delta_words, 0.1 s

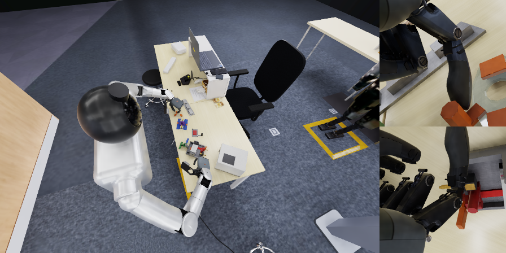R 34 1010 334, -34 94 2, 6 0 100, 38, tips 22 90 51, 6 152 132, -22 87 78, -43 102 82, -63 120 75. L -124 1057 875, 1 100 0, -88 1 47, 28, tips 20 -59 62, 15 -135 136, -18 -101 59, -38 -117 63, -56 -130 67. Camera 1081, 0 83 56, 100 0 0

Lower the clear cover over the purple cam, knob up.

R right 0 tipaway 0 open 2t500500500i500500500l500500500 L right 3 near 1 cw 1 open 7t500500500i500500500
